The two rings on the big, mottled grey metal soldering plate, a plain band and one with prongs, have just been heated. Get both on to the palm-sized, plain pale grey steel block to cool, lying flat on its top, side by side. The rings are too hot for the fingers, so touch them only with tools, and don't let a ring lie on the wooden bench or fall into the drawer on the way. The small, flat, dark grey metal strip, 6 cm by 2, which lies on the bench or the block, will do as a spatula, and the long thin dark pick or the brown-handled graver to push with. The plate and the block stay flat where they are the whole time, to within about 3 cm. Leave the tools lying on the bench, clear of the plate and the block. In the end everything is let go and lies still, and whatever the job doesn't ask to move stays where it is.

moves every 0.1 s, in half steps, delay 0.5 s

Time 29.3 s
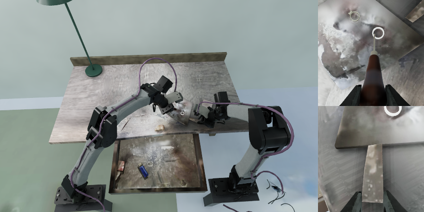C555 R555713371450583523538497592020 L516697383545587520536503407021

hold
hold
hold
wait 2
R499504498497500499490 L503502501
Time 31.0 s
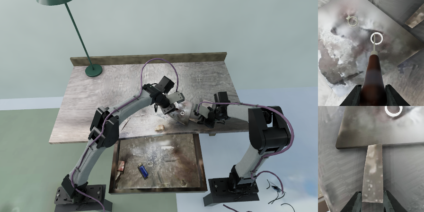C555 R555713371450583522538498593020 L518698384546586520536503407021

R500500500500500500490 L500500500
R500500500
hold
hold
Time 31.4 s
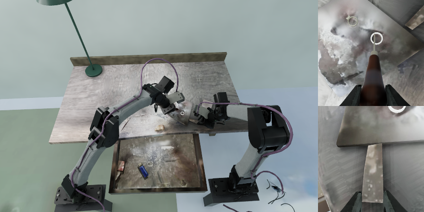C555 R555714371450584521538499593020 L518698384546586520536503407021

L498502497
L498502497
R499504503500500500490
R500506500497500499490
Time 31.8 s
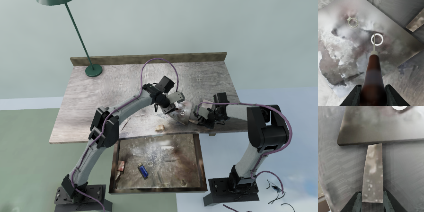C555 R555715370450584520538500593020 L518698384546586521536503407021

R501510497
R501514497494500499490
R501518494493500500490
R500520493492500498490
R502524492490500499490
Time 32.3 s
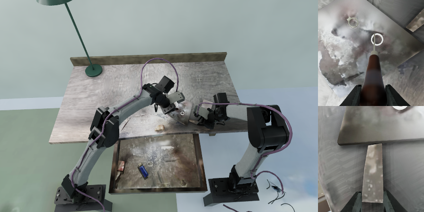C555 R555715370450584521538500593020 L518698384546586520536503407021

R501528490490500499490
R502530489489500498490
R502528489490500499490
R502528489490500499490
R501530487487500499490
R503534486486500497490
R500500500500500500490
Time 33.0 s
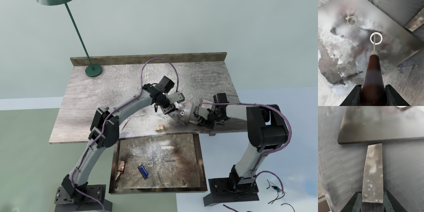C555 R555716370450584519538501593020 L518698383546587520536503407021

R500500500
hold
hold
R503506501
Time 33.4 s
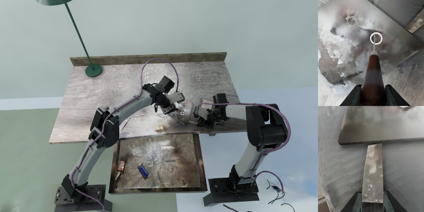C555 R554716370448583519537502593020 L518698383546587520536503407021

R503510501499502498490
R504514502
R504518502497502499490
R505516504
R503516508499500498490
R503512508
R503508508502500499490
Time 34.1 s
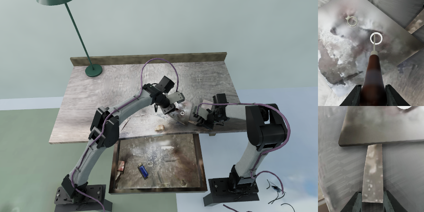C555 R554716370448583519537501593020 L518698383546587520536503407021

R503502508
R503498508
R503500508
R503500508
R503500508
R503500508
R502500506
R502500506
R502500506
R502500506
R502500506
R502500506
R502500506
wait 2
R501504497
R501504497
R501504497
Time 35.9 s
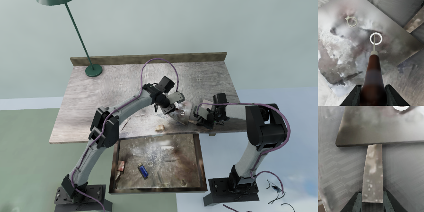C555 R554716371448583521537500593020 L518698383546587520536503407021

R501504497
R501504497
R501504497
R501504497
R501504497
R501504497
R501504497
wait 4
L500506500
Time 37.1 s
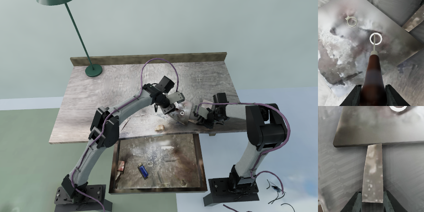C555 R554716371448583521537500593020 L518698383546587520536503407021

L500510500
L500514500498500501490
L500516500
L500516500498500501490
L500522500
L500524500497500502490
L500528500
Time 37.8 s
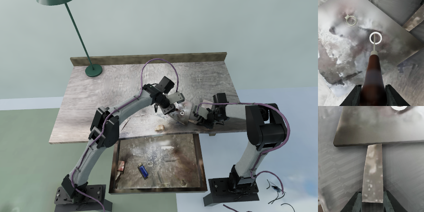C555 R554716371448583520537500593020 L518699383545587520536502407021

L500500500500500500490
L500500500
hold
hold
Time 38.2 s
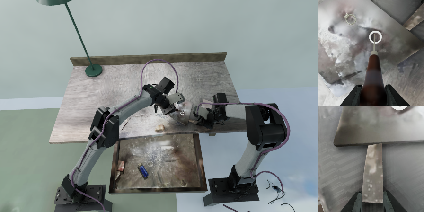C555 R554716371448583520537500593020 L518700383545587519536502407021

L501490502
L502488503
L502488503
L502486503
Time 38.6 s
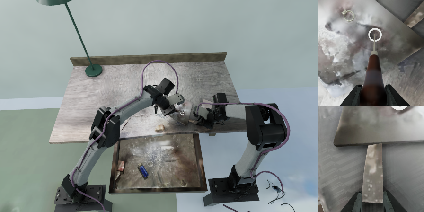C555 R554716371448583520537500593020 L517702383544588518536502407021

L501486502
R500506500 L501486502
R500510500 L501486502
R500512500 L501486502
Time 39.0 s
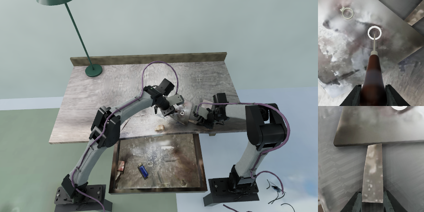C555 R554716371448583520537500593020 L517703383544588518536502407021

R500516500498500501490 L501486502
R500514496 L501486502
R497512492496500498490 L501486502
R498506489 L501486502
R498502489 L503486501
R501498490 L501486502
R501494490498500497490 L501486502
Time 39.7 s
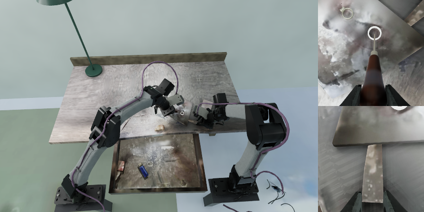C555 R554717372447582520537501593020 L517703383544588518536502407021

R500494493 L501486502
R500494493 L501486502
R500494493 L501486502
R500494493 L501486502
R500494493 L501486502
R500494493 L501486502
R500496496 L501486502
R499496498 L501488502
R497496499 L501490502
R497496499 L501490502
R497496499 L501490502
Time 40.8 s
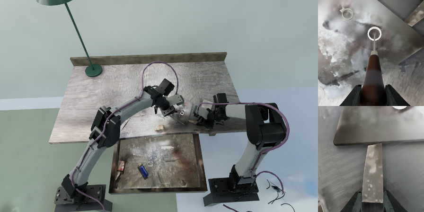C555 R554717371448583519537501593020 L518702383545588519536502407021

R498496501 L500490500
R497496502 L501490502
R497496502 L501490502
R497496502 L500492500
R498496501 L501490502
R497496502 L501492502
R498496501 L501492502
R497496502 L500492500
R498496501 L501492502
R497496502 L501492502
R498496501 L501492502
R497496502 L500492500
R497496502 L500492500
R497496502 L500492500
R497496502 L500492500
R497496502 L500494500
R498496501 L500496500
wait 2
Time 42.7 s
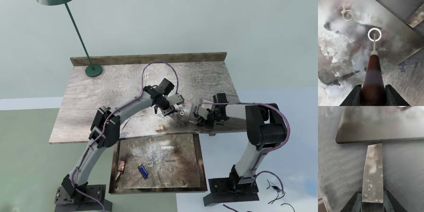C555 R554716370448584519537501593020 L518702383545587519536502407021

hold
hold
L500502500498500501490
L500506500
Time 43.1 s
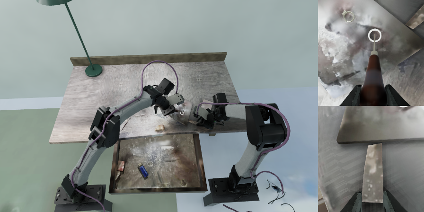C555 R554716370449584519537502593020 L518701383545587519536502407021

L500510500
L500514500497500502490
L499516498
L499520498
L499524498496500505490
L498528497494500506490
L498532497494500506490
L499536498494500506490
L498540497494500506490
L498544497493500507490
L498548497493500507490
L497552495493500507490
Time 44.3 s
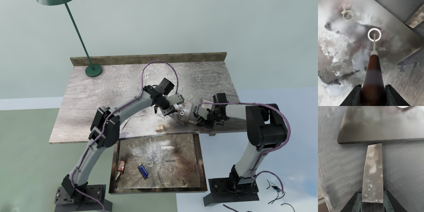C555 R554716370449584519537501593020 L517701383545587519536502407021

L497556495491500508490
L495560496491500508490
L495564496491500508490
L497566495489500509490
L496570493489500509490
L494570494489500509490
L494566494489500509490
L494566494489500509490
L496568493489500509490
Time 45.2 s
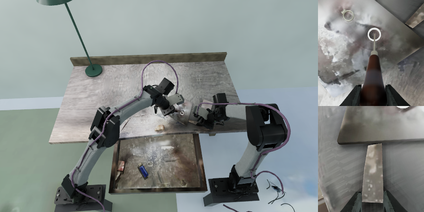C555 R554716370448583519537501593020 L517702383544588518536502407021

L493570493489500509490
L493570493489500509490
L493570493489500509490
L493570493489500509490
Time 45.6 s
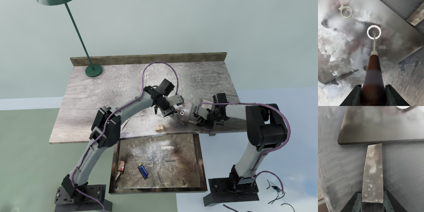C555 R554716370448583519537501593020 L517704383544588518536501407021

L493570493489500509490
L493568493490500511490
L491568489489500512490
L500500500500500500490
L500500500
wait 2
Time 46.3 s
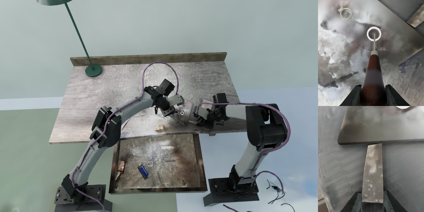C555 R554716370448583519537501593020 L519704383545587518535501406021

R500504500 L503508493
R500508500 L507512488498502501490
R499510503 L511512484
R500512504 L515512479498504501490
R500512507502500499490 L517512478498506501490
R501512509 L517510478
R502510506500500500490 L515510479
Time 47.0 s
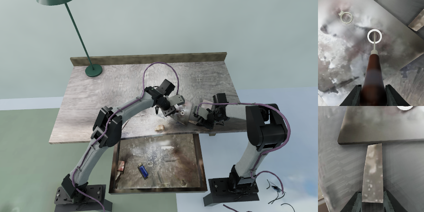C555 R554716370448583519537501593020 L519704384546587518535501406021

R502508503 L513508480498504501490
R501506502500500500490 L509508485
R499506503 L507506486
R499508503 L507504486498502501490
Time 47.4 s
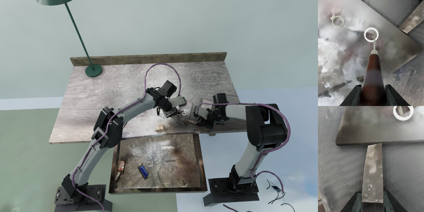C555 R554716371448583521537499593020 L522704381547587517532501405021

R500508500 L509502485498504501490
R500508500 L509502487
R500508500 L504502491
R500508500 L503502493
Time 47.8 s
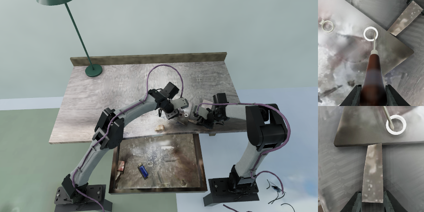C555 R554716371448583521537499593020 L524704379547587516531501405021

R500506500 L501502494
R500506500 L501502494
R500506500 L501502494
R500506500 L501502494
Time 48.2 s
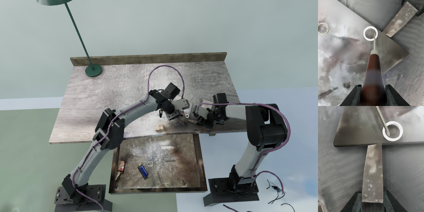C555 R554716371448583521537499593020 L525704378547587516530501405021

R500506500 L501502494
R500506500 L501502494
R500506500 L503502493
R500506500 L501502494
R500504500 L501502494
L501502494
L503502493
L501502494
L501502494
L501502494
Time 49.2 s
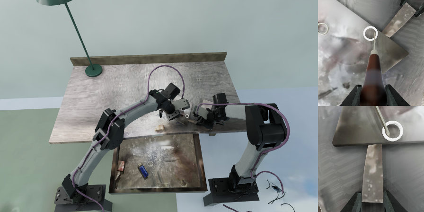C555 R554717372448583521537499593020 L525704378547587516530501405021

L501502494
L501502494
L501502494
L502502496
L502502496
L501502497
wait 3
R500504500
R500508500
R499506503
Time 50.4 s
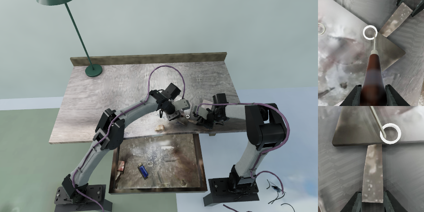C555 R554717372448583521537499593020 L525704377547587515529501404021

R500506504
R503502505
R505498504
R505498504
R505498504
R505498504
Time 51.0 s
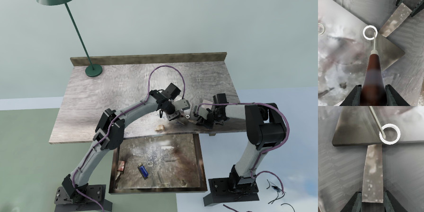C555 R554717372447582521537500593020 L525704376547587515529501404021

R505498504
R504498502
R502498503
R502498503
R505498504
R505498504
R505498504
R505498504
R505498504
R504498502
R502498503
R503498505
R505498504
R505498504
R505498504
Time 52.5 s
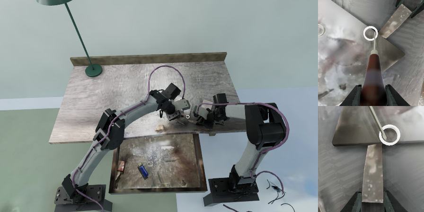C555 R554717372447582521537501593020 L525704377547587515529501404021

R503498505
R503498505
R503500505
R505500504
R504500502
R504500502
R502498503
R507502503502502496490
R509504504501504497490
R508502505
R503500505503502498490
R503498505
R503500505
R503500505
R503500505
R503500505
R503498505
R502500503
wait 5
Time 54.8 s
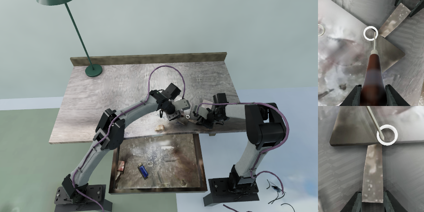C555 R554717372447582521537499593020 L525704377547587515529501404021

hold
hold
hold
R502500496 L504504495
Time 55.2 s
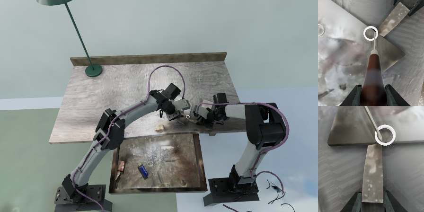C555 R554717373448582522537498593020 L525704377547587515529501404021

R502500496 L508508490
R502500496 L510508486500502500490
R500498496 L514506481
R500500496 L513506482500504500490
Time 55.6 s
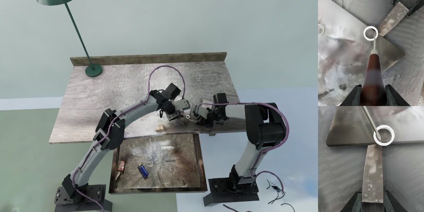C555 R554717373448582523537498593020 L525704377547587515529501404021

R500500496 L514500484
R502500496 L514500484499504498490
R502500496 L514498481
R502498496 L513498482
R500500496 L509498487
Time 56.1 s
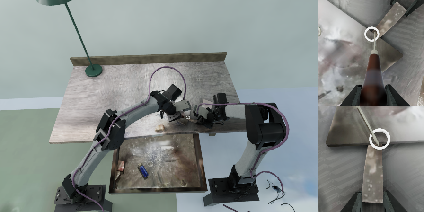C555 R554717373448582523537498593020 L527705375547587515528502404021

R500500496 L506498491
R502498496 L503498493
R502500496 L503498493
R502500496 L503498493
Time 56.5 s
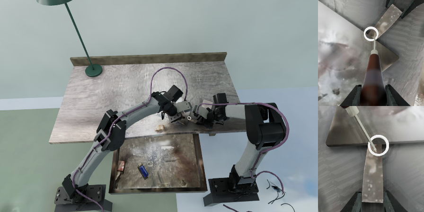C555 R554717373448582523537498593020 L528705374547587515527502404021

R500500496 L503498493
R500498496 L503498493
R500498496 L503498493
R502500496 L503498493
R502500496 L503498493
R502500496 L503498493
R500500496 L503498493
R500498496 L503498493
R500498496 L503498493
R502500496 L501498494
R502500496 L502498496
R502500496 L501498497
R500498496 L501498497
R500498496 L501498497
